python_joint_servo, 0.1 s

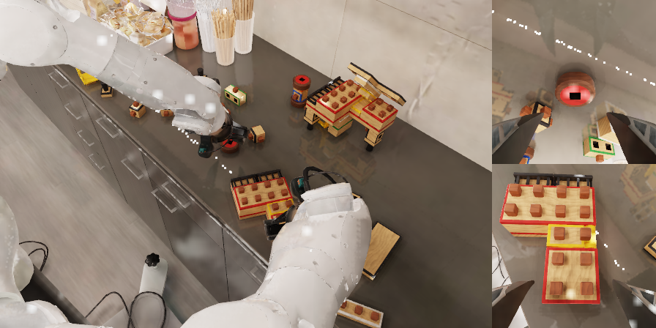R joints 37 -41 -60 -90 79 19 37, 492 -209 80, 24 44 -87, 88 -47 0, 74. L joints -35 -99 68 -81 -31 4 -40, 561 88 64, 45 24 -86, -47 88 0, 62. Camera 133 -458 807, 42 46 -78, 74 -67 0
right.servo_j([0.638, -0.710, -1.045, -1.574, 1.371, 0.336, 0.646])
right.gripper.move(0.074)
left.servo_j([-0.619, -1.729, 1.187, -1.413, -0.542, 0.072, -0.690])
left.gripper.move(0.062)

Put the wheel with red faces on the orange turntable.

right.gripper.move(0.075)
left.servo_j([-0.615, -1.728, 1.186, -1.412, -0.544, 0.072, -0.691])
left.gripper.move(0.064)
